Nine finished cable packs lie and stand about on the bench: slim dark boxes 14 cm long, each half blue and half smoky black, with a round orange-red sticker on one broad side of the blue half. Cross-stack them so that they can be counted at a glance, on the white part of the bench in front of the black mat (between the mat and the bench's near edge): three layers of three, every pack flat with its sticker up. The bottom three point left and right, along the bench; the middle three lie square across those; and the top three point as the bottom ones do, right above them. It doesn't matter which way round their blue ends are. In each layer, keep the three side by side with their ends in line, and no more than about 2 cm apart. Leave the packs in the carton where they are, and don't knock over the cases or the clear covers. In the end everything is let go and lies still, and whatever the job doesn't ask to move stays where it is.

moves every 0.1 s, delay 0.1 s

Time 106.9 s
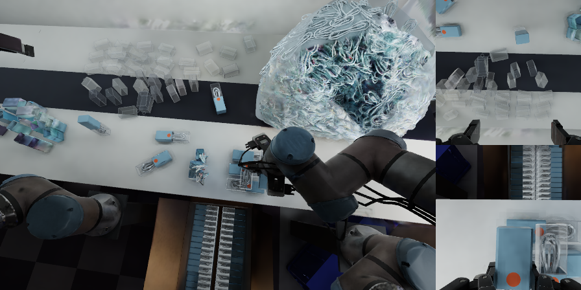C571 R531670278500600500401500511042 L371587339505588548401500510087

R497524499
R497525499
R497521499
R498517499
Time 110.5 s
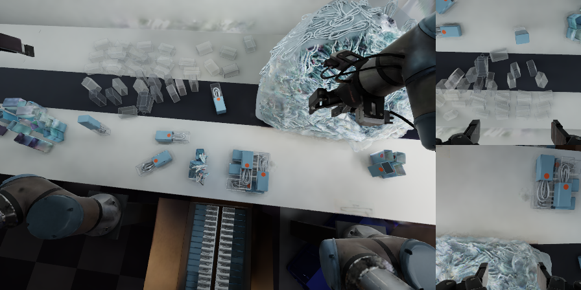C571 R566629316487598512401486510063 L371587339505588548401500510087

R501497500
R501498500
hold
hold
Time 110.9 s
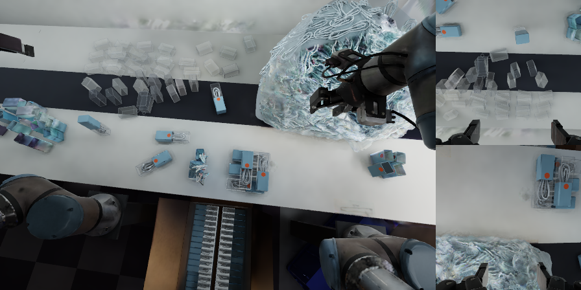C571 R566628316487598513401486510063 L371587339505588548401500510087

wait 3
L500504501498500501500
L500514505493500502500
L500531509485499504500
L499550513476499506500
L496569515466498508500
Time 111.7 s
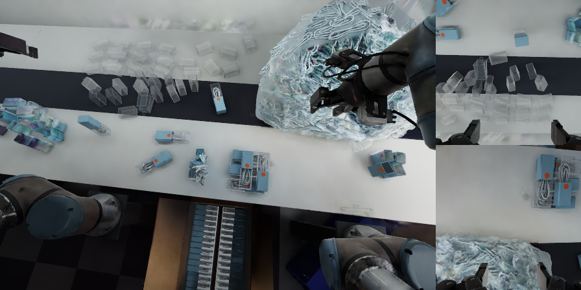C571 R567628316487598513401486510063 L371590340504590543401499510087

L493586514458498508500
L489598511451497508500
L485605505445495506500
L482607498442494504500
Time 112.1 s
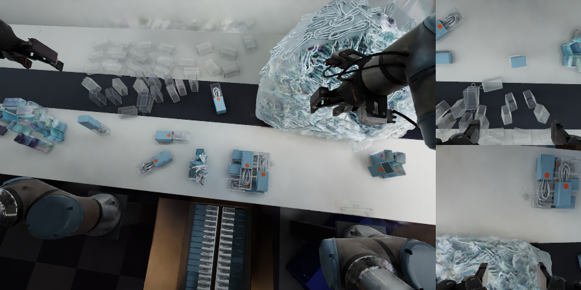C571 R567628316487598513402486510063 L370609344496599512401495509087

L480605491441492502500
L479598485443491500500
L480588482447490498500
L482576481453490497500
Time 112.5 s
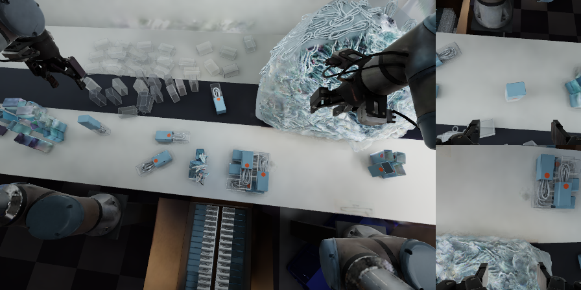C571 R567628316487598513402486510063 L365635343495593464400496506087

L486561482461491497500
L490544486471493497500
L494528491481495498500
L496516495489497499500
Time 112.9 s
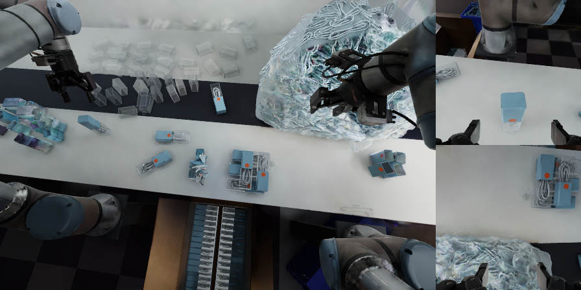C571 R566628316487598513402486510063 L362651338500576435400499499087

L498508497494498500500
L499504499
hold
hold
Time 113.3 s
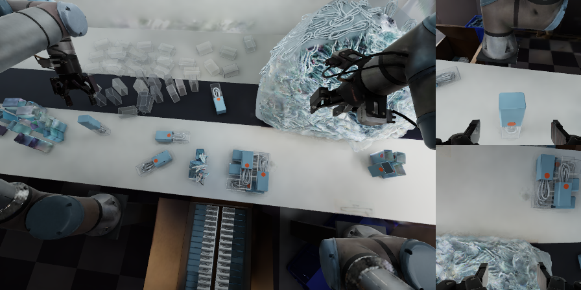C571 R566628316487598513401486510063 L361653337502571429400500497087

hold
hold
hold
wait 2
L501503495501498500475
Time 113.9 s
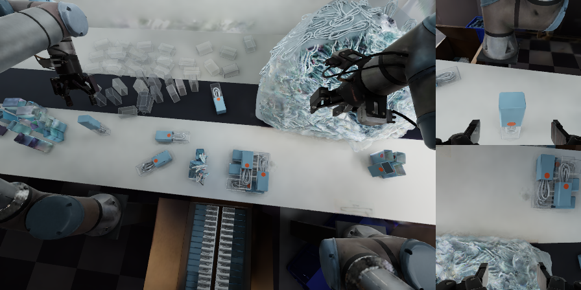C571 R566628316487598513402486510063 L361654337502570429400500497087

L501507491501496500475
L502511486501495500475
L501510487500495500490
L501512486500496500490
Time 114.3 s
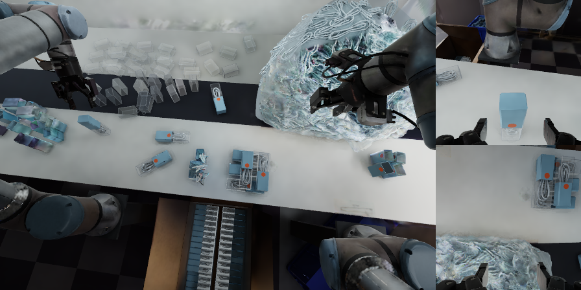C571 R566628316487598513402486510063 L361655336504571429400500494067

L501514486
L501515485
L502517483
L502517483
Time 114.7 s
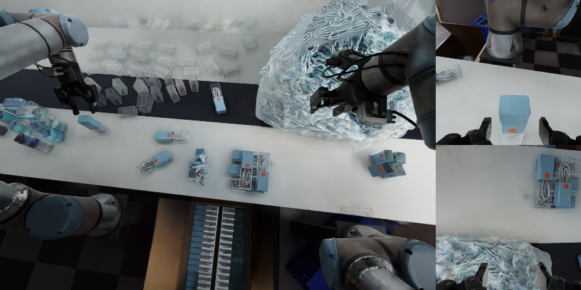C571 R566628316487598513401486510063 L362659332506571429400499491062

L502517482
L502514486
L502512488
L501510490
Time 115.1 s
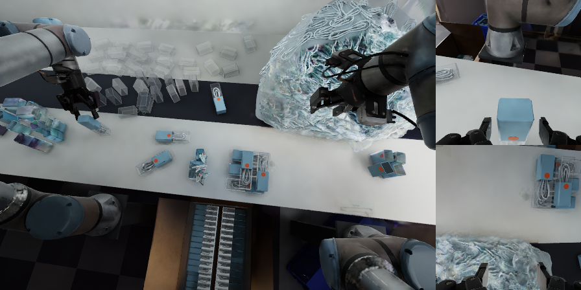C571 R566628316487598513401486510063 L362662329506571429400499491062

L501507493
L501504495
L501501497500501499466
L501500498500501499466
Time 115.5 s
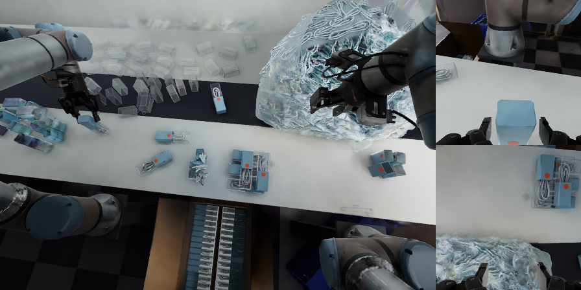C571 R566628316487598513401486510063 L362664327506571429400500491062

L501499499500501500466
hold
L500499499500500500480
L500499499500500500486
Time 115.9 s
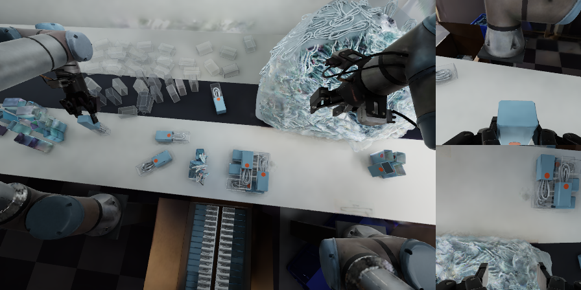C571 R566628316487598513401486510063 L362664327506571429400500492042

L499498499500500500486
L500498500500500500486
L500492500
L500486500
L500469501
L500455501
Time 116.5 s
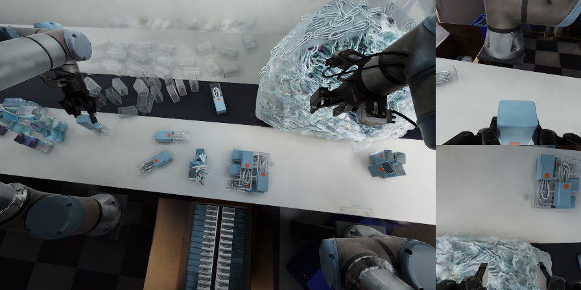C571 R566628316487598513401486510063 L362662326506570429400500492042

L507447504502502504490
L514444507503505508490
L527444512506509514490
L538445515508512519490
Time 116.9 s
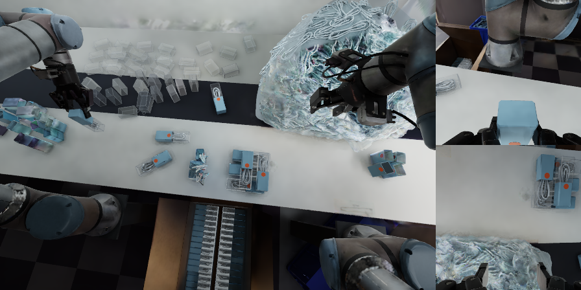C571 R566628316487598513401486510063 L364651327503571430400497493042

L548445517511514522490
L554446518514515523490
L560446518517515523490
L563446517519515523490
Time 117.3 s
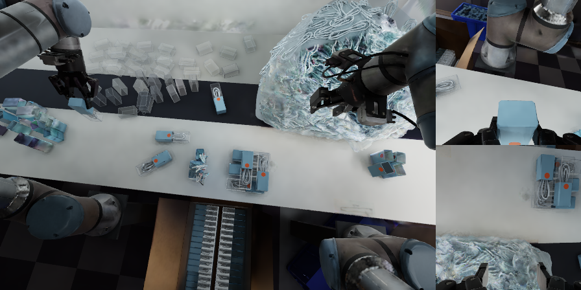C571 R566628316487598513401486510063 L374638331482575436402480504042

L567446515521515521490
L570446513523515520490
L554458510518511514490
L557458507520511512490
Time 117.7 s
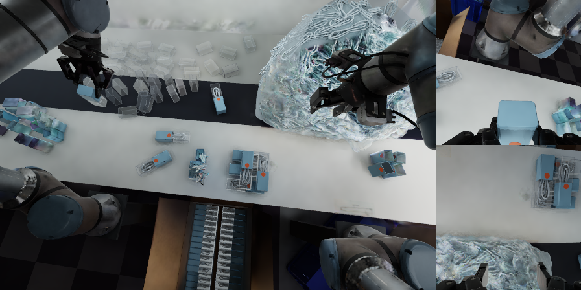C571 R566628316487598513401486510063 L390625334461579453408461511042

L560457505521511511490
L566454503524511510490
L572450501526512509490
L576448497528512506490
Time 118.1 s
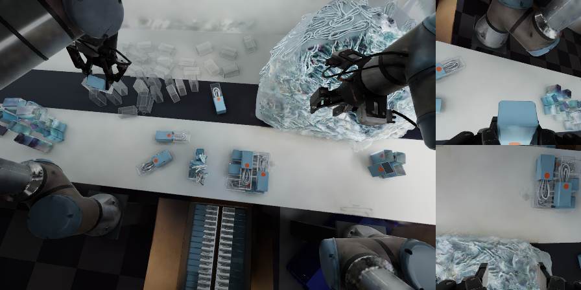C571 R567628316487598513401486510063 L404615336449581471414450512042

L559459496521509504490
L561459494522509502490
L557461492520508501490
L558461490520508500490
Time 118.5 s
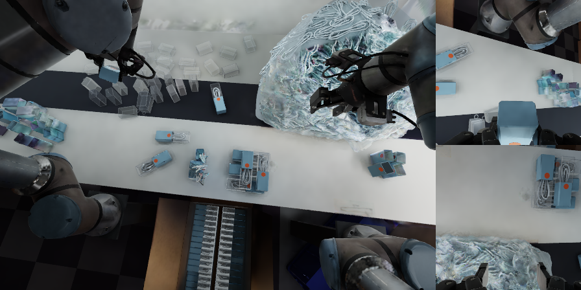C571 R567628316487598513401486510062 L420604335444582492417444509042

L550466490517507499490
L541472491514506499490
L527481494510504499490
L517488496506502499490
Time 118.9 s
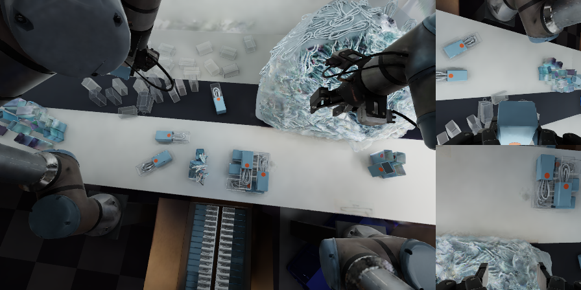C571 R567628316487598513401486510062 L432596333444582508418443505042

L509493498503501499490
L505496499
L503498500
hold
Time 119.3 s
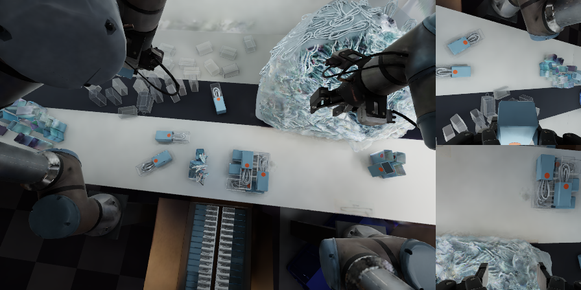C571 R567628316487598513401486510062 L435594332444582512417444505042

hold
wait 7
L503503500501500500490
L514512499504501499490
L531525497507503499490
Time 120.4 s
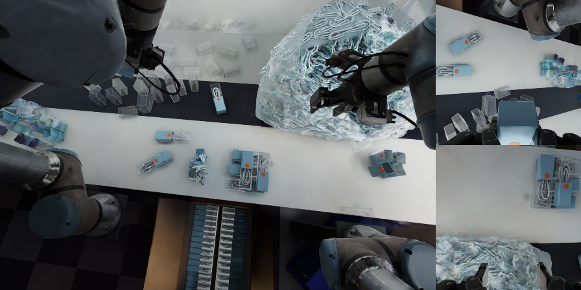C571 R567628316487598513401486510062 L436594332445583512417444504042

L552542493512505497490
L571558486517507495490
L588573477521509492490
L599586465524510489490
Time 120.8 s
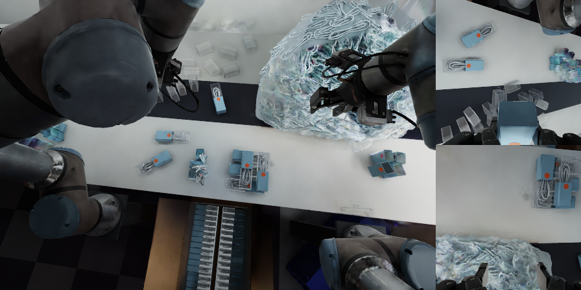C571 R567628316487598513401486510062 L447602331447582521416446502042

L579569469519508491490
L581575458520509488490
L581580447521510485490
L563564455516508488490
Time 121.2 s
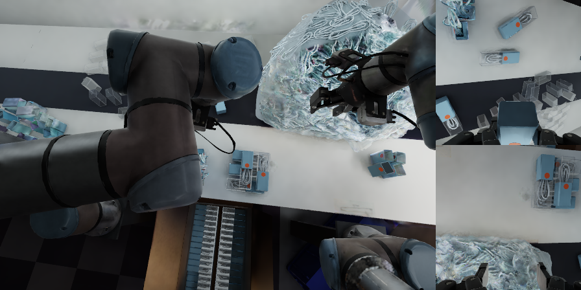C571 R567628316487598513401486510062 L468621323456581539412453500042

L565571444518509484490
L562575434518509481490
L561581423518510477490
L546564436514509481490
